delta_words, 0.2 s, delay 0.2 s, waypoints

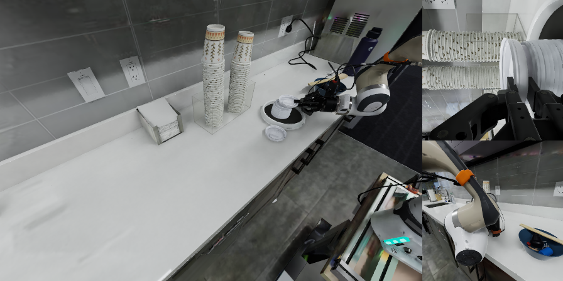R 426 492 709, -96 10 25, 10 99 -3, 16. Camera 579, 0 74 68, 100 0 0

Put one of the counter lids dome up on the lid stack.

R left 7 up 39 tipaway 9 ccw 2 tipright 4 close 1
